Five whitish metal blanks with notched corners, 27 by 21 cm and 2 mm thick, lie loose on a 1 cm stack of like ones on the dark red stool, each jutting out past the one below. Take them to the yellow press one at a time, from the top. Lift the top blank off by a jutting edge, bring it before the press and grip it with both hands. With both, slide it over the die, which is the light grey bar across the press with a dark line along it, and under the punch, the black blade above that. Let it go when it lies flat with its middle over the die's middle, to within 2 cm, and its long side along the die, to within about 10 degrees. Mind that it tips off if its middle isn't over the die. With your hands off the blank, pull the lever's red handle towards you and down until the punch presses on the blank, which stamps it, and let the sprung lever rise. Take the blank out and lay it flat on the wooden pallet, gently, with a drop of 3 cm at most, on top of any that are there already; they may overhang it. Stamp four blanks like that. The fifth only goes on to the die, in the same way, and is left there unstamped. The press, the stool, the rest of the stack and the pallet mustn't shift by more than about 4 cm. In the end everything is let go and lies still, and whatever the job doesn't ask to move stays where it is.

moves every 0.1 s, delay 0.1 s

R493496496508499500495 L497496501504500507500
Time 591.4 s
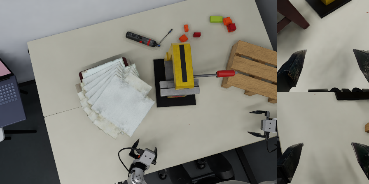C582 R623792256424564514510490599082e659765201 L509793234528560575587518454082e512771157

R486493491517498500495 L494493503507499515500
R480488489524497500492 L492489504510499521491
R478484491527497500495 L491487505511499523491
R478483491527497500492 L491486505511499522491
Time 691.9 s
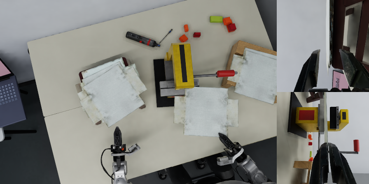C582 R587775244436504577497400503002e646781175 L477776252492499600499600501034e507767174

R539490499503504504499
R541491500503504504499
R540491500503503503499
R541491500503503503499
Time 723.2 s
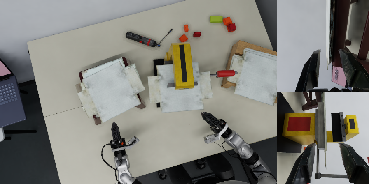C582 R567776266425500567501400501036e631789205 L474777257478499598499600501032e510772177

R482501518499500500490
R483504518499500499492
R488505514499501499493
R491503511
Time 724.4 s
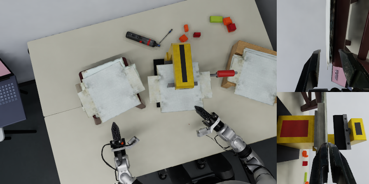C582 R560777273425500566500400501002e625789210 L474777257478499598499600501032e510772177

R505488491500501500499
R510484481500502501499
R516485470501503502499
R518487465503504501499
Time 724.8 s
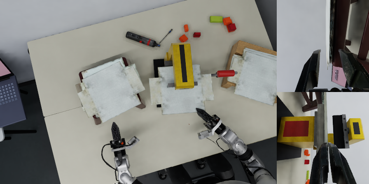C582 R563775268427503568500400505002e627790206 L474777257478499598499600501032e510772177

R518488462504504501499
R519488462504503501499
R520488462504503502499
R520489464504503502499
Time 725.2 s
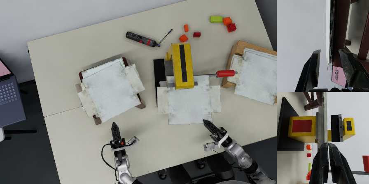C582 R570775255430504572499400505002e633791193 L474777257478499598499600501032e510772177

R525489469504503502499
R531489474504503502499
R532489479504504502499
R535490487503504503499
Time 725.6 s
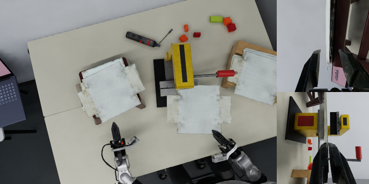C582 R580775246434504575498400503002e641786181 L474777257478499598499600501032e510772177

R538490493503503503499
R538490497503503503499
R539490498503504504499
R541491499503504504499
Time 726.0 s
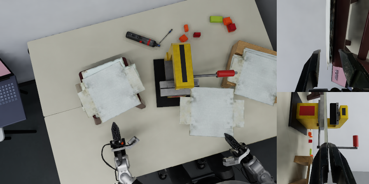C582 R593775244437504578498400503002e651776173 L474777257478499598499600501032e510772177

R539491499503503503499
R539491500503504503499e510471485
R541490500504504503499e506474485
R539490500504503503499
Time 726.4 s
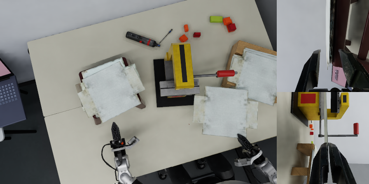C582 R607775243441504581499400504002e656765168 L474777257478499598499600501032e510772177

R539491500504503502499
R540492500503503502499
R540492500503504502499
R540494505503504502499
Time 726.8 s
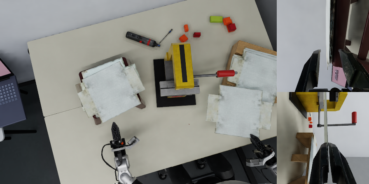C582 R620775243443504582499400503002e657758166 L474777257478499598499600501032e510772177

R541496510503505502499
R538498512503505502499
R534501520503506502499
R529502528503506502499
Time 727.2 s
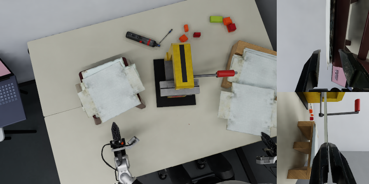C582 R632777246447504585499400503002e659756169 L474777257478499598499600501032e510772177

R525504529503506502499
R522508531501507502499
R517509533501506502499
R514508534501506501499
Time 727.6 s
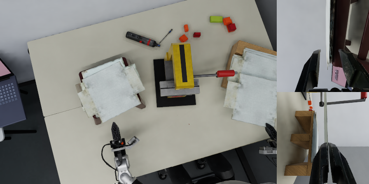C582 R637781257450501587501400502002e661761177 L474777257478499598499600501032e510772177

R513506522501505500499
R512504518501505500499
R509500518502504500499
R508498519503503500499
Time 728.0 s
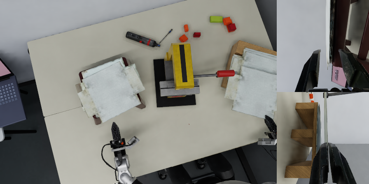C582 R639785265454503589501400504002e661764184 L474777257478499598499600501032e510772177

R509498516503503500499
R509497513503503500499
R507495511503502500499
R506494510503502500499
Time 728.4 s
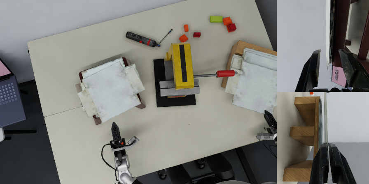C582 R640787269456503590501400504002e660767188 L474777257478499598499600501032e510772177

R506494510503502500499
R507493510503502500499
R507493509504502500499
R506492506504501500499
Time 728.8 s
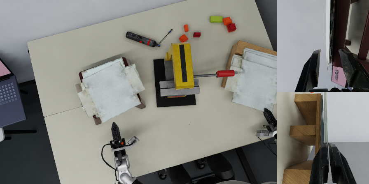C582 R640788272457504590501400505002e660768191 L474777257478499598499600501032e510772177

R506491504504501500499
R505490502504501501499
R505490502503501500499
R505490502503501500499
